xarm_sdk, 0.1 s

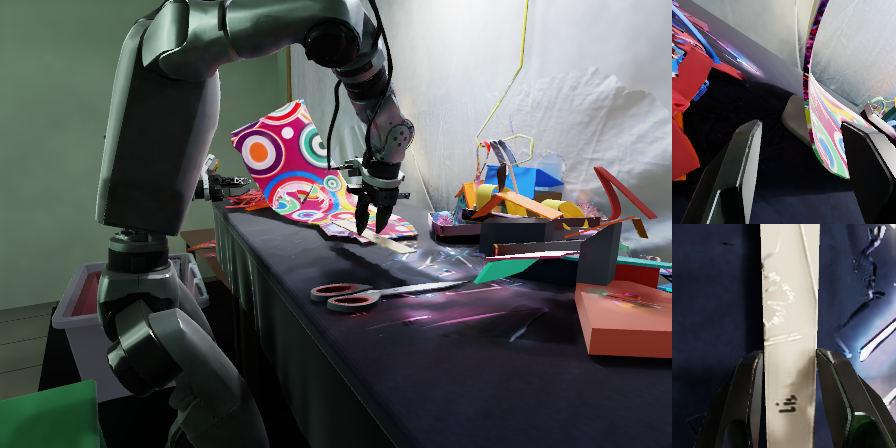R 286 -88 58, -2 38 -93, 100 5 0, 28. L 155 421 77, 100 -8 4, -9 -84 54, 43. Camera -11 -749 220, 33 92 -21, 94 -34 0
right.set_servo_cartesian([286.2, -88.4, 57.5, 179.7, -22.2, 93.2])
right.set_gripper_position(288)
left.set_servo_cartesian([155.4, 421.2, 77.0, 85.6, -57.5, 89.3])
left.set_gripper_position(452)

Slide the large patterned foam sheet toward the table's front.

right.set_servo_cartesian([286.1, -88.5, 57.5, 179.7, -22.2, 93.2])
right.set_gripper_position(0)
left.set_servo_cartesian([174.9, 418.8, 82.9, 86.8, -53.4, 85.4])
left.set_gripper_position(417)
